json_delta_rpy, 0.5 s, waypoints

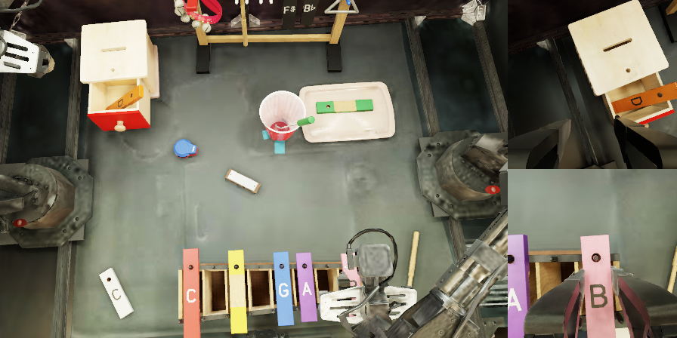R -204 -163 133, 51 -1 -86, -1 -100 1, 27. L 216 390 236, 41 -15 -90, -34 -94 0, 42. Camera -201 6 854, 28 0 -96, -6 -100 -1

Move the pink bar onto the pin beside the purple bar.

{"right": {"position": {"x": 0.2, "y": 6.9, "z": 38.2}, "rotation": {"roll": 0.3, "pitch": 0.4, "yaw": 0.0}, "grip": 0.00}, "left": {"position": {"x": 0.0, "y": 0.1, "z": 0.1}, "rotation": {"roll": 0.0, "pitch": -0.1, "yaw": 0.1}, "grip": 0.72}}
